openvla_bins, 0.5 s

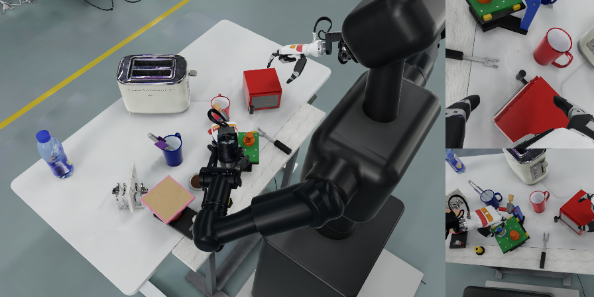R 198 -272 1360, -55 75 37, -76 -63 15, 81, tips -15 81 203, -18 183 213, -23 117 143, -43 121 142, -62 127 142. L 38 -13 1253, 26 55 79, -12 -80 59, 28, tips 1 121 183, 6 175 185, 14 135 130, 34 139 128, 53 146 128. Camera 1135, 0 -59 -81

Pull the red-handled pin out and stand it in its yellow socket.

128 128 128 128 128 128 207 128 128 128 128 128 128 128 128 128 128 128 128 128 128 128 126 110 105 130 131 121 98 128 128 128 128 128 128 128 128 128 128 128 128 128 128 128
